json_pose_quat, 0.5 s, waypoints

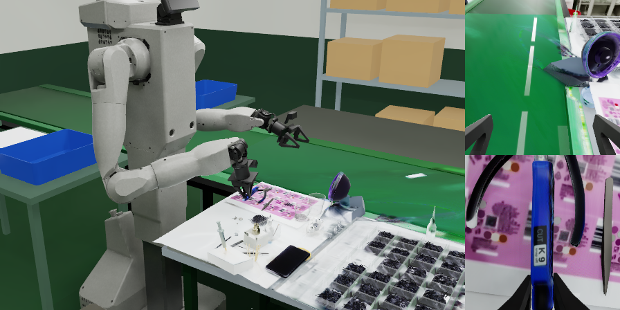R 370 101 44, 5 27 -96, 99 14 9, 19. L 428 439 173, 94 0 -35, 0 -100 -2, 89. Camera 1367 -1445 880, -53 77 -34, 82 57 0
{"right": {"position": [0.370, 0.101, 0.044], "rotation": [0.069, -0.643, -0.753, -0.120], "gripper": 0.019}, "left": {"position": [0.428, 0.439, 0.173], "rotation": [0.006, -0.821, 0.005, -0.571], "gripper": 0.089}}

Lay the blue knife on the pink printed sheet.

{"right": {"position": [0.371, 0.101, 0.022], "rotation": [0.068, -0.647, -0.750, -0.121], "gripper": 0.000}, "left": {"position": [0.428, 0.439, 0.174], "rotation": [0.007, -0.821, 0.004, -0.570]}}
